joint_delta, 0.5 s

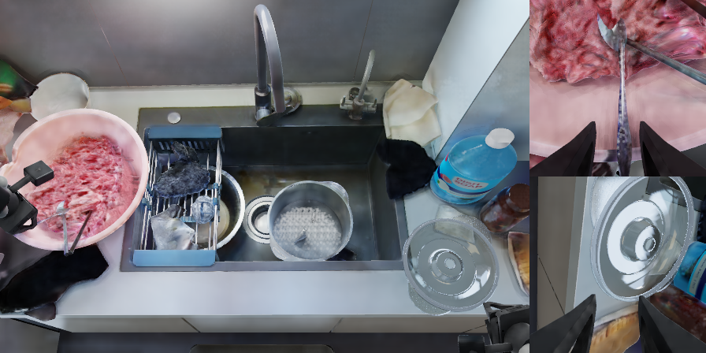R joints -65 123 -96 -109 -28 -29 -1, 194 -455 323, 56 13 -82, 79 19 58, 33. L joints -69 77 -71 -88 24 46 -60, 372 488 331, 1 0 -100, -63 -78 0, 34. Camera 46 -44 1287, 41 3 -91, 2 -100 -2

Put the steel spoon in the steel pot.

R500500500500500500500501 L534489501508516490533501
